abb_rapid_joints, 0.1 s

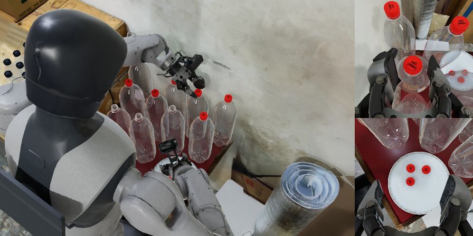R joints -90 -24 53 -131 -49 -2 31, 277 -112 173, 39 61 -69, 83 -55 -1, 94. L joints 9 -74 -11 -52 27 -55 -16, 531 -68 330, 0 -87 -49, -100 -1 0, 43. Camera -210 -459 1356, 47 31 -82, 55 -83 0
T_ROB_R: MoveAbsJ [-89.8,-23.6,53.3,-130.7,-49.2,-2.0,31.5], vmax, fine, tool0;
T_ROB_R: g_MoveTo 93.9;
T_ROB_L: MoveAbsJ [9.0,-74.0,-11.4,-52.0,27.5,-54.6,-15.9], vmax, fine, tool0;
T_ROB_L: g_MoveTo 42.9;

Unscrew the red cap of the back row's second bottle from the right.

T_ROB_R: MoveAbsJ [-87.9,-19.5,57.7,-134.4,-43.0,-2.0,34.1], vmax, fine, tool0;
T_ROB_R: g_MoveTo 95.2;
T_ROB_L: MoveAbsJ [7.7,-73.6,-8.7,-52.2,26.8,-54.2,-14.5], vmax, fine, tool0;
T_ROB_L: g_MoveTo 43.3;
